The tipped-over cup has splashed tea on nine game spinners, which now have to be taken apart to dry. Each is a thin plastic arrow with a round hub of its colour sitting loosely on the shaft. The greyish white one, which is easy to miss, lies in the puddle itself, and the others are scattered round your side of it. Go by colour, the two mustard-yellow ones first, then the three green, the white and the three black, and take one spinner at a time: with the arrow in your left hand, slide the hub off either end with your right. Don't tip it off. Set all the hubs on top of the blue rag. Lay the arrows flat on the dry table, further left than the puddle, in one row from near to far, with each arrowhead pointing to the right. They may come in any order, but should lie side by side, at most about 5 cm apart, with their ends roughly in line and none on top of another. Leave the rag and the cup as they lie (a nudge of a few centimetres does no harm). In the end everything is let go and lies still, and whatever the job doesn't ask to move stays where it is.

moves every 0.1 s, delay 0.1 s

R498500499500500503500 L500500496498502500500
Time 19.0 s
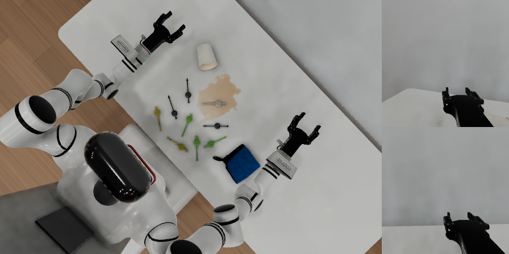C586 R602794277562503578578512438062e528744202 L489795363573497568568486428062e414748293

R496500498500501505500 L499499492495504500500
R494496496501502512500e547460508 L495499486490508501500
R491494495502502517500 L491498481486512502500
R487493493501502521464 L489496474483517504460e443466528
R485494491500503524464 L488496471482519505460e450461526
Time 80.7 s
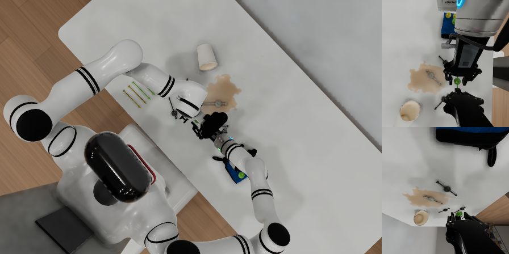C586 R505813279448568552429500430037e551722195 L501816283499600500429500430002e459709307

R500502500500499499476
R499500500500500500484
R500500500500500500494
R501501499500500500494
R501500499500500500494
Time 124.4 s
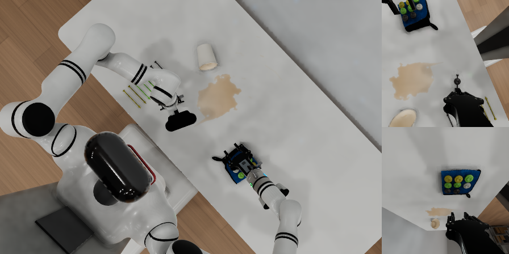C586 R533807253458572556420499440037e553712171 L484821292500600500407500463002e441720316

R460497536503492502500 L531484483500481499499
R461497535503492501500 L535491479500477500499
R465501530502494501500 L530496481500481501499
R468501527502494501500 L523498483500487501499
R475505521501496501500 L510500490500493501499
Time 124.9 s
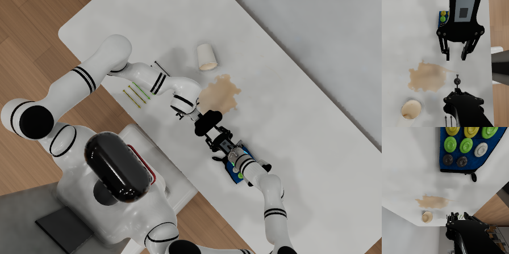C586 R516807269451569553427500432037e554715183 L499816285500600500426500433002e452718309

R480506518501497501500 L504499494
R486505511 Le503493501
R490503507 Le503492502
R494502503 L503498502
R497501501 L502498502
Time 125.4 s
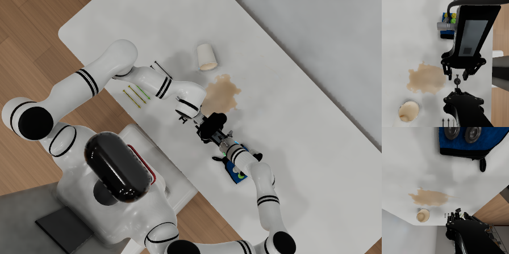C586 R509809275449568552429500430037e553718190 L500816283500600500429500430002e455717306

R498501500
R498500500
R497500500
R498500499
hold
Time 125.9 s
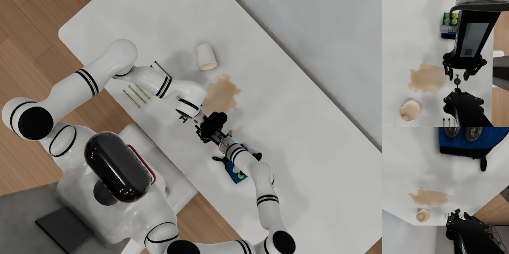C586 R509809275449568552429500430037e553718191 L500815283499600500429500430002e455717306

hold
R496503502
R494506505
R491510509
R490512511
R491509508
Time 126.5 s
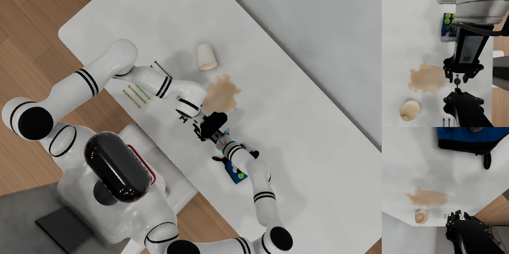C586 R507812277448568552429500430037e552721193 L501815283500600500429500430002e455716306

R495505505
R499502503500501500476
R500501502500501500476
R500500501500500500484
R500500500500500500494
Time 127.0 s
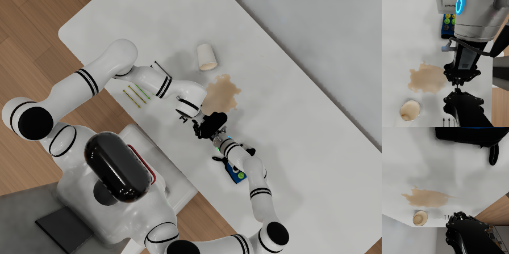C586 R505814279449568552429500430020e551723195 L501815283500600500429500430002e455716306

R500500500500500500494
R500500500500500500494
R503500497500500500504
R506499495
R513499488
R518499482
R523500476 L500501501
